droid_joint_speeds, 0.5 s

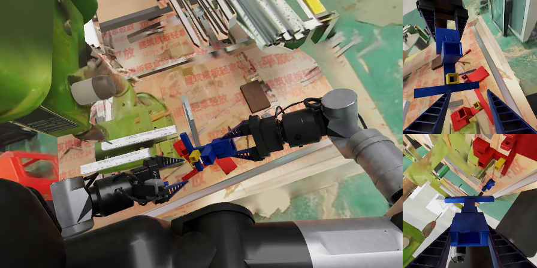R joints 28 -80 -4 -93 -156 77 -72, 208 -299 245, 23 88 -41, -77 -9 -63, 54. L joints -43 36 -65 -136 -147 -49 -77, 183 -155 228, 5 -86 -50, -91 16 -37, 62. Camera 74 -247 843, 31 1 -95, -31 -94 -11

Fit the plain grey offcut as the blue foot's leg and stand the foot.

[0.20, -0.05, -0.04, -0.29, -0.07, -0.25, 0.22, 0.86, 0.36, 0.17, 0.14, -0.14, -0.16, 0.28, 0.12, 0.39]
